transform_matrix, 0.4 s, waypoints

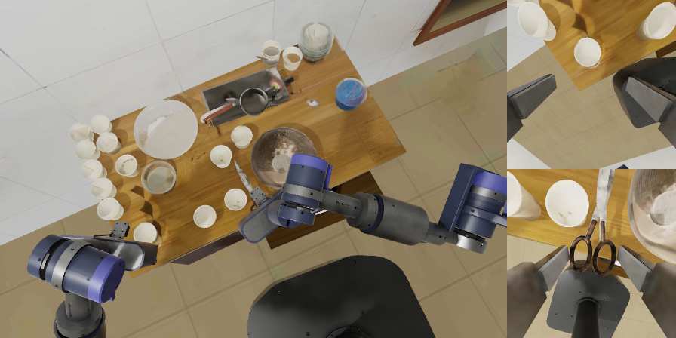R 430 126 71, 24 8 -97, 32 -95 0, 60. L 433 428 138, 8 -4 -100, -44 -90 0, 89. Camera 294 187 922, 27 -8 -96, -34 -94 -1
right matrix: 0.916 0.317 0.244 0.430 0.306 -0.948 0.083 0.126 0.257 -0.002 -0.966 0.071; gripper: 0.060
left matrix: 0.894 -0.439 0.084 0.433 -0.437 -0.898 -0.038 0.428 0.092 -0.003 -0.996 0.138; gripper: 0.089

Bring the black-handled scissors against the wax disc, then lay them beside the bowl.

right matrix: 0.918 0.314 0.242 0.435 0.304 -0.949 0.078 0.131 0.254 0.002 -0.967 0.027; gripper: 0.042
